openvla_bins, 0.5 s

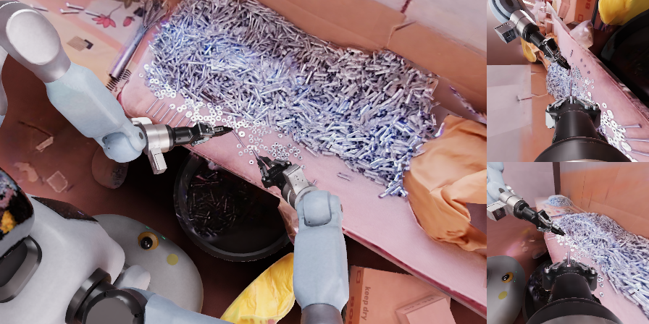R 44 -9 1201, -43 -41 80, 82 -54 17, 9. L -38 -90 1203, 88 -15 46, -40 32 86, 7. Camera 1231, 0 -31 -95

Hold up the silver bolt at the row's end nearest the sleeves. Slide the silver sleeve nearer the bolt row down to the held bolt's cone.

125 123 128 129 127 123 0 131 127 127 136 129 140 0
